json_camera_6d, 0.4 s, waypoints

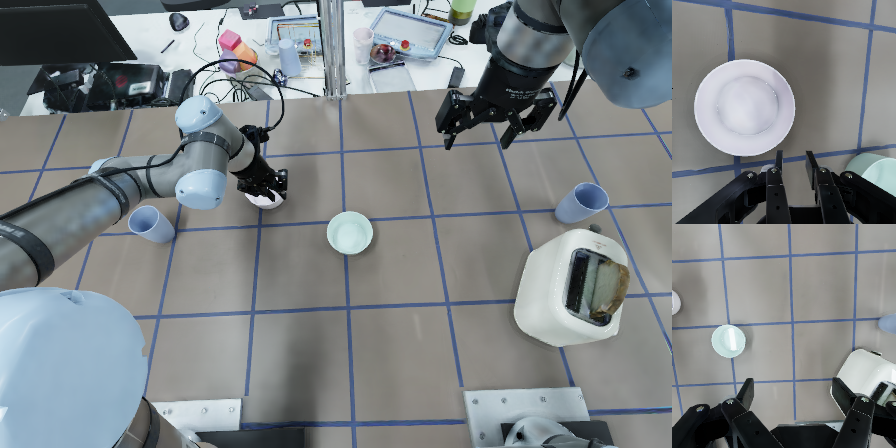R 227 -129 514, 3 42 91, 100 -1 -3, 87. L -154 -74 823, 30 39 87, 95 -16 -26, 29. Camera 799, -5 -41 -91
{"right": {"position": [0.227, -0.129, 0.514], "rotation": [0.003, -0.908, 0.419, 0.999, -0.011, -0.032], "gripper": 0.087}, "left": {"position": [-0.154, -0.074, 0.823], "rotation": [-0.043, -0.906, 0.421, 0.952, -0.165, -0.257], "gripper": 0.029}}

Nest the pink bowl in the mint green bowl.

{"right": {"position": [0.227, -0.129, 0.514], "rotation": [0.003, -0.908, 0.419, 0.999, -0.011, -0.032], "gripper": 0.087}, "left": {"position": [-0.269, -0.120, 0.851], "rotation": [-0.043, -0.907, 0.420, 0.952, -0.165, -0.258], "gripper": 0.028}}
